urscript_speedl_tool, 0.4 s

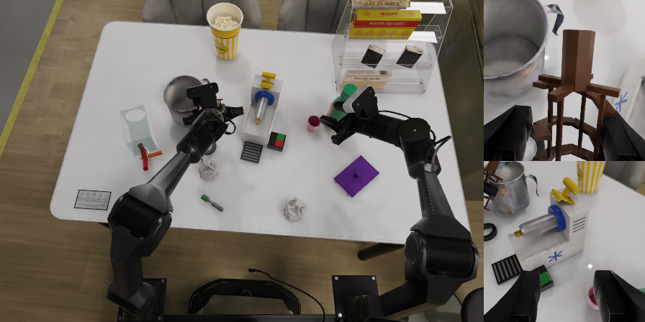R 240 736 436, -61 53 58, 69 0 73, 38. L -69 820 487, -2 77 64, 98 -11 15, 48. Camera 978, 1 92 38, 100 -1 0

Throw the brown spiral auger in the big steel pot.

speedl(in_tool([0.000, 0.000, 0.000, 0.00, 0.00, 0.00]), a=5) # right
rq_move(145) # right
speedl(in_tool([0.146, -0.139, 0.080, 0.20, 0.57, 0.13]), a=5) # left
rq_move(129) # left
